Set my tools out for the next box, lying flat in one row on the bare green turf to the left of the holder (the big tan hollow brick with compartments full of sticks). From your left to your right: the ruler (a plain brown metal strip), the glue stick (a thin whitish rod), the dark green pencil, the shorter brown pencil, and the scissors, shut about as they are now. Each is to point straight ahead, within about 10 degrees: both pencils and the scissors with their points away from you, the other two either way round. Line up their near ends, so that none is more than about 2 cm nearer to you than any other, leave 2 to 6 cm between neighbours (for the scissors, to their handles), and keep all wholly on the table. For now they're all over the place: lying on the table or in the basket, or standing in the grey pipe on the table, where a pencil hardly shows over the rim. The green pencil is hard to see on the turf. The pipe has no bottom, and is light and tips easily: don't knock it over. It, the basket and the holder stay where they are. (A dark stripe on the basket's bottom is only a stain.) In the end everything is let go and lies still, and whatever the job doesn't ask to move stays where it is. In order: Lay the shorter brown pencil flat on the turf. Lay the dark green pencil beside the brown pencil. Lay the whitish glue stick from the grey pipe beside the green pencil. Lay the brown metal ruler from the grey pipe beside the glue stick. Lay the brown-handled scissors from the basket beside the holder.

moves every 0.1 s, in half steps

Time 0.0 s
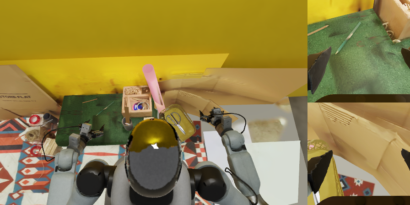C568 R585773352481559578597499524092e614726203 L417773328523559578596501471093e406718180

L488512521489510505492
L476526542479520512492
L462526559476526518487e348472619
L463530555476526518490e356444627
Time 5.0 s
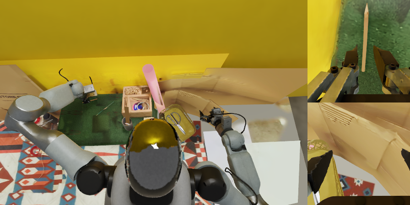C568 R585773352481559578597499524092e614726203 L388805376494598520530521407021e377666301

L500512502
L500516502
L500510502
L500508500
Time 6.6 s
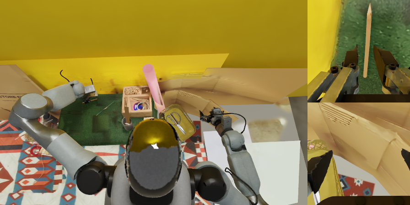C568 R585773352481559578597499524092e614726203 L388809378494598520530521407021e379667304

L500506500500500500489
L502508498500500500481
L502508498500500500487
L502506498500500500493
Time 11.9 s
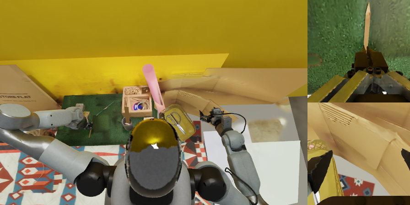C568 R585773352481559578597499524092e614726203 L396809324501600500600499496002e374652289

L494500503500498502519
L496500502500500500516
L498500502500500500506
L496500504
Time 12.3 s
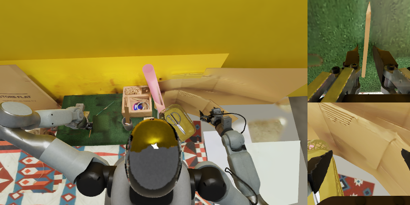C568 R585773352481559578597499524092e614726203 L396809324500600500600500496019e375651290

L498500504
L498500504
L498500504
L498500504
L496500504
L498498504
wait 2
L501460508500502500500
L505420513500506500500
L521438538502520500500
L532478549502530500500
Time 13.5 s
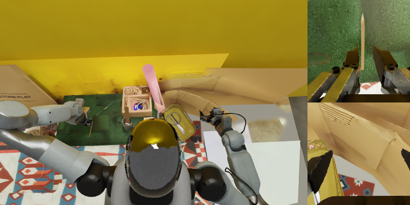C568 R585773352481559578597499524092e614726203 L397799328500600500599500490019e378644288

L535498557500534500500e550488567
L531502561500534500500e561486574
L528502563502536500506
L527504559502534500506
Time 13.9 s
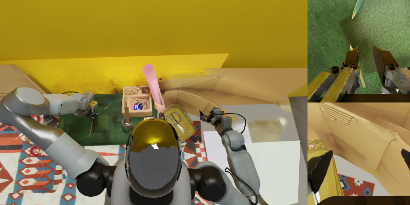C568 R585773352481559578597499524092e614726203 L404799339500600500594500465020e387643300

L529502561500534500506e557500557
L531502561500534500500e567498560
L514502541502520502500
L511502533502516500500
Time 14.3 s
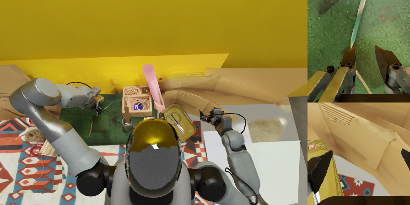C568 R585773352481559578597499524092e614726203 L410799350500600500584500445026e398643311

L517504534500520500500
L520500542500522500500e547500534
L512500527500512500500e542496526
L502502520502510502500
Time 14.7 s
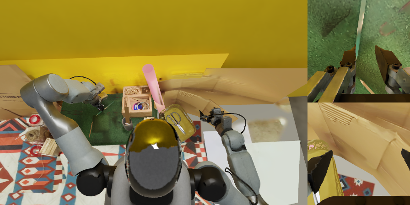C568 R585773352481559578597499524092e614726203 L413799356500600500576500435026e404643315

L505504514500510500500
L508502517500510500500
L508500519500508500500
L509500515500508500500e525500512
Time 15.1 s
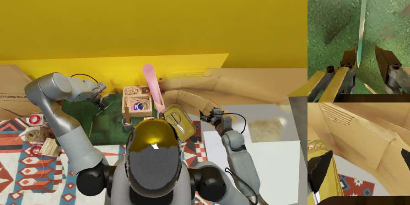C568 R585773352481559578597499524092e614726203 L415800359500600500572500431026e407644317

L507500515500508500500e525498512
L503500512500508500500
L501502512500506500500
L501502508
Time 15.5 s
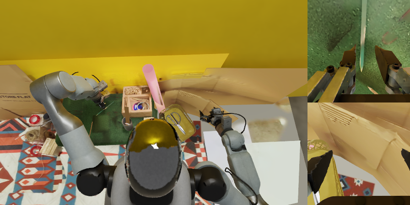C568 R585773352481559578597499524092e614726203 L415800361500600500569500428026e410644319

L502500504
hold
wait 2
L504520504502502500494
L503540506502502500494
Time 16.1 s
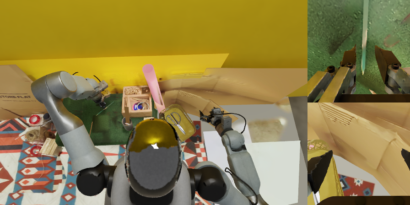C568 R585773352481559578597499524092e614726203 L416801362500600500568500427025e410645320

L502542500500502500495
L500532502
L500520504
L500514502
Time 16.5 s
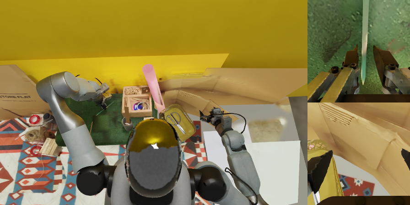C568 R585773352481559578597499524092e614726203 L416808361500600500568500426020e411650323

L500510502500500500490
L500508502500500500490
L500508502500500500481
L500508502500500500486
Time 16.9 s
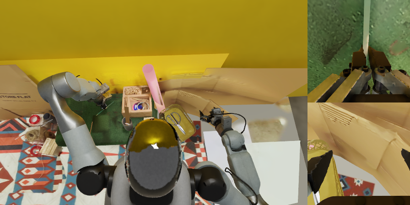C568 R585773352481559578597499524092e614726203 L416809362500600500568500426007e411652323

L502504500500498500493
L502504500
L500496498
L500488498
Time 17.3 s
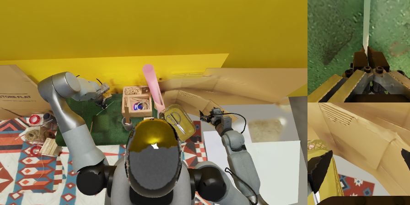C568 R585773352481559578597499524092e614726203 L416809362500600500568500427004e411652323

L500454498
L498424498
L500446502
L500484498
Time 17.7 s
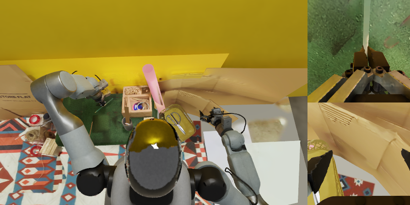C568 R585773352481559578597499524092e614726203 L416799363500600501568501427004e411644319

L499502490
L499502494
L499502494
L498502496
L498500496
L498500496
L498502496
L498502496
L498500496
L498500496
L498502496
L498502496
L498500496
L498500496
L498502496
L498500498
L498500498
L498500498
L498500498
L498500498
L498500498
hold
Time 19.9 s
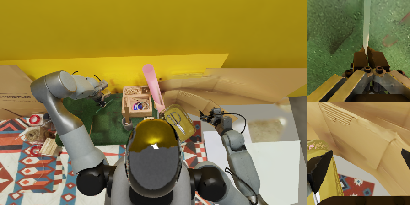C568 R585773352481559578597499524092e614726203 L416799362500600500568500427004e411643319

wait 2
L500500500500548500496
L500500500500594500496
L500500500500610500496
L496500500500610500496e512500505
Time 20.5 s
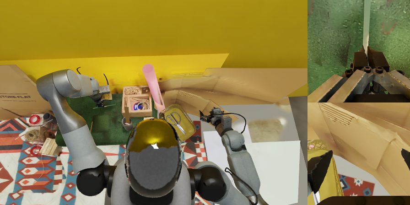C568 R585773352481559578597499524092e614726203 L416799362500600500509500400004e416643321

L496502500500608500496e506502503
L502502502500606500496
L502502502500608500496
L500502500498608500496e504502502
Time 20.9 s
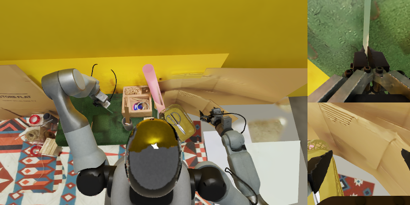C568 R585773352481559578597499524092e614726203 L416799362500600500433500425004e419642322

L476502478498576500496e475498490
L461502460500542498496
L467502461500518500496
L470502457498520500496
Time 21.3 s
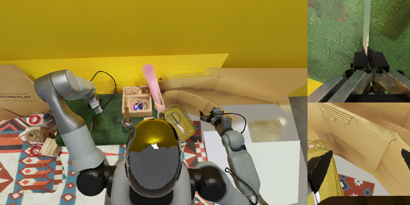C568 R585773352481559578597499524092e614726203 L409799356500600500414500450004e414641319

L460500456500530498496
L463502460498520500496
L468502459498518500496
L462500456500528498496e462494474
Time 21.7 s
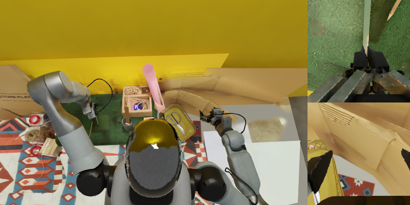C568 R585773352481559578597499524092e614726203 L401799348500600500406500467004e410640316

L461502460500520500496e464496477
L467502461500520498496
L462500458500528498496
L463502460498518500496
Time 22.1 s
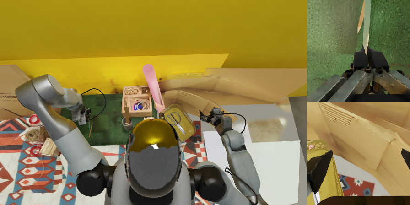C568 R585773352481559578597499524092e614726203 L393800340500600500401500484004e403639312

L467502463500520500496
L465502465500526500496
L464504458498518500496
L482516478500510498496e481512492
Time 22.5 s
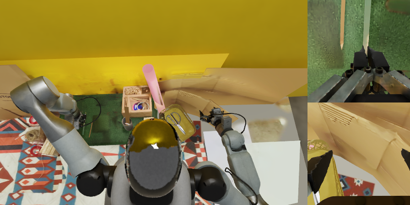C568 R585773352481559578597499524092e614726203 L386801333500600500400500498004e400639310

L489526487500506500496
L493530491500506500496
L492524495
L494518495500504500496
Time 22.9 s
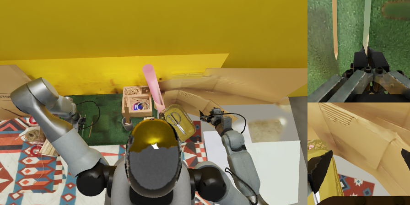C568 R585773352481559578597499524092e614726203 L384805331500600500400500502004e398643310

L496516498
L498514500
L496512500
L498512500
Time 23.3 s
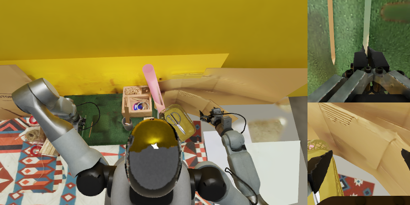C568 R585773352481559578597499524092e614726203 L384808330500600500400500503004e397645311

L500514502
L500510502500502500517
L498502502500502500517
L498500502500500500514
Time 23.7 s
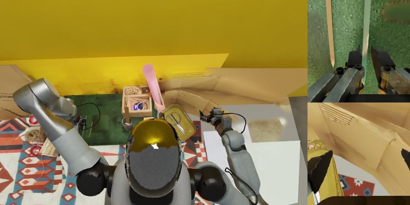C568 R585773352481559578597499524092e614726203 L384809330500600500400500504017e397646312

L500500502500500500505
hold
hold
L506456501498496498500
L514412499494492497500
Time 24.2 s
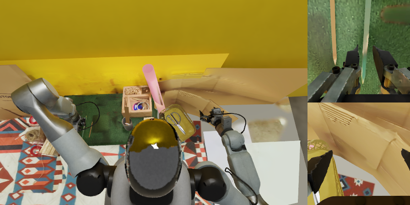C568 R585773352481559578597499524092e614726203 L385803330501600498400501501019e398642310

L536414501490482495500
L555438493485474491500
L561452488481472488505
L559454495483472488505
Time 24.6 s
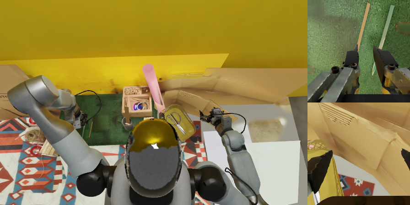C568 R585773352481559578597499524092e614726203 L395791328509599487402506482021e404632307

L556456499483472488505
L554456499485472489500
L554456501487472487500
L555458497485470487500e535484507
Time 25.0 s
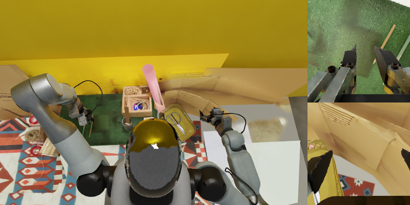C568 R585773352481559578597499524092e614726203 L406783327520596480408512463024e408629307

L553460497485470487500e614490549
L555464495495472487500
L525480486493484493500e751600612
L504494482492494495500e687602590
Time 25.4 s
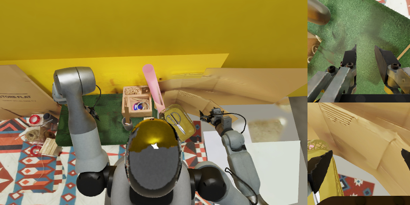C568 R585773352481559578597499524092e614726203 L417776326534592481418519446024e437631319

L493502489492502501500e625584562
L490502497e543534518
L494500499
hold
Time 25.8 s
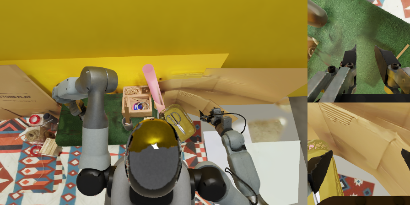C568 R585773352481559578597499524092e614726203 L416776326533592479417517447024e450640325

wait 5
L498500502e496498500
L494500503502496500500e486492497
L487502507506492503500e469480489
L483500510510486501500e453468482
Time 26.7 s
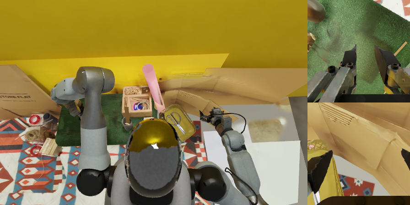C568 R585773352481559578597499524092e614726203 L413776327532593482419517444024e446638324

L483500510512484501500e440464476
L481500510512480501500e429458467
L485500513512476499500e419456458
L487500511512474497500e410458450
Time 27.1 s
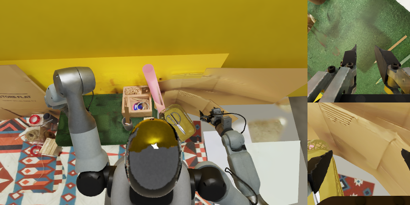C568 R585773352481559578597499524092e614726203 L408777329533594495428521434024e431631317

L495500510510472497500e403458439
L505500509509468495500e400462431
L520498506507468491500e399470422
L530496501501468488500e397480416
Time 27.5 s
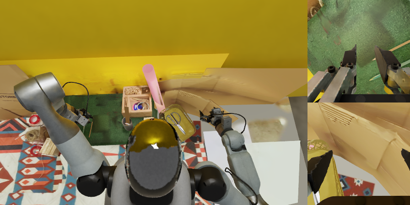C568 R585773352481559578597499524092e614726203 L408777330535593506445526420024e411625303

L544492500499470484500e398490410
L560486500498472482500e402502409
L575480495494476477500e406512409
L589472494492480473500e412524412
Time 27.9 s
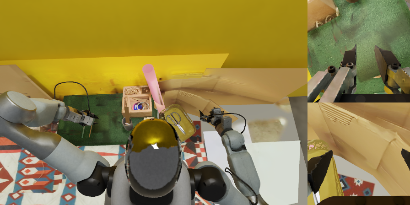C568 R585773352481559578597499524092e614726203 L420775329545588510466528410024e392626286

L593466491490484473500e417534416
L599458489489490471500e427540423
L600450487491494469500e436544432
L592446486493498471500e445546439
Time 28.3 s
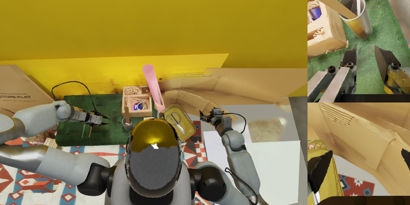C568 R585773352481559578597499524092e614726203 L438767325562579507478526406024e377634271

L586444484492500475500e455546448
L576446485492502477500e464542458
L562452484494504479500e473536469
L543464488497504486500e480528478
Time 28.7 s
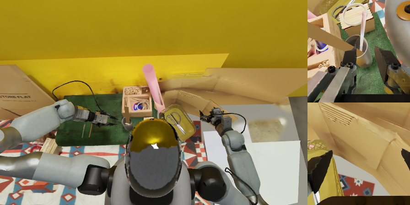C568 R585773352481559578597499524092e614726203 L451757322572569502480524405024e370641264

L527476494499504492500e489516487
L514488497e495508493
L506496501
hold
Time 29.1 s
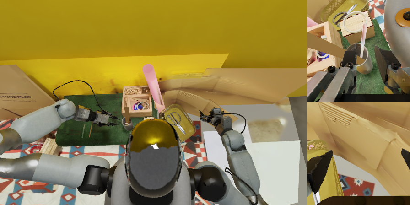C568 R585773352481559578597499524092e614726203 L454755321574567501480524405024e369643262

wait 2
L516510499
L528524501
L537528495
L534526497
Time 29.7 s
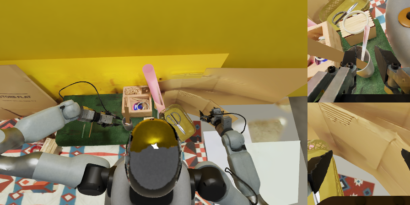C568 R585773352481559578597499524092e614726203 L458760322574567501480524405024e367648265

L532522497
L528520497e489532509
L520512496e491524505
L514508497
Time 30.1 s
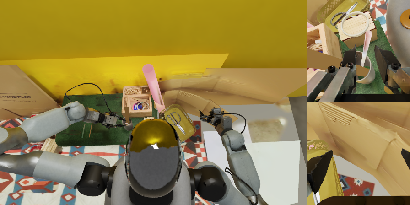C568 R585773352481559578597499524092e614726203 L463764322574567501480524405024e365654267

L506504499500500500486
L502500498500500500486
L502498498500500500478
L502498500500500500485
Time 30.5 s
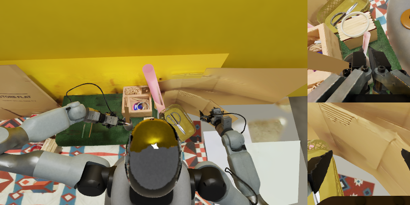C568 R585773352481559578597499524092e614726203 L463764322574567501480524405007e365654267

L502498500500500500493
L502498500500500500494
L500490498500500500494
L500480496500500500494
L499452490
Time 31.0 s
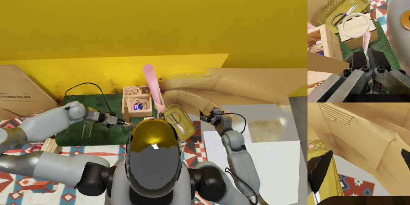C568 R585773352481559578597499524092e614726203 L463761321574567501480523405006e366651266

L499430486
L499416486
L498414482
L497414484
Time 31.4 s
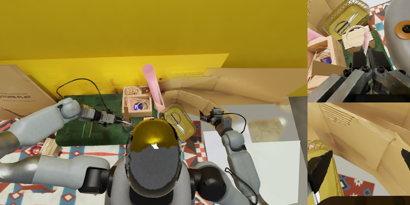C568 R585773352481559578597499524092e614726203 L462747319574567501480523405006e370640258

L497416484
L497416484
L495416484
L497450492
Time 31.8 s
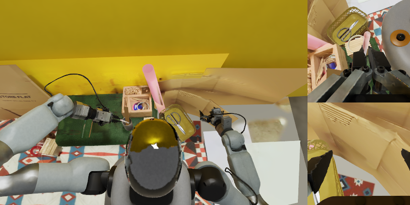C568 R585773352481559578597499524092e614726203 L461728316574567501480523405006e378628246

L500484498
hold
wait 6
L470502497501504506494
L438504496505510511494
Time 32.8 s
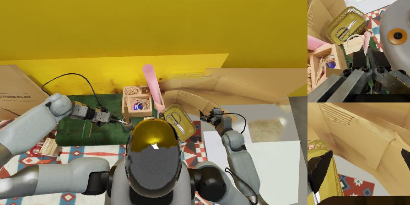C568 R585773352481559578597499524092e614726203 L460728314573568499478523405006e379627244

L421502503507512515494
L449500507503506508494e484522480
L457516508507510515494e475532492
L451536506510520521494
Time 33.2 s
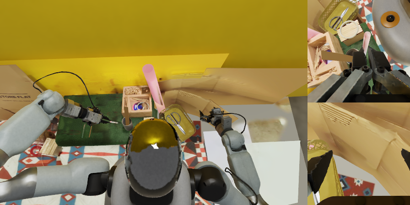C568 R585773352481559578597499524092e614726203 L447731314564576496465524409006e377630242

L449542509514524525494
L455546508514524525494
L461546506514524525494e479528514
L463548505514524525494e477532512
